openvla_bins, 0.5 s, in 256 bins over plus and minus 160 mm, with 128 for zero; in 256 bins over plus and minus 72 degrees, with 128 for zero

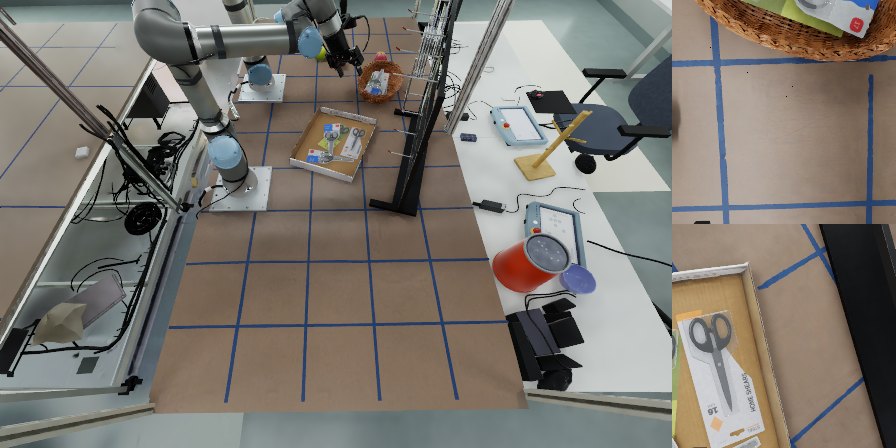R 62 -586 1055, 44 47 76, 76 26 -60, 88. L 34 -987 1281, 1 49 87, 1 87 -49, 87. Camera 997, -1 -48 -87

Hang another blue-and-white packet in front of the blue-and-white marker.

87 137 131 129 111 128 255 128 128 128 128 128 128 254
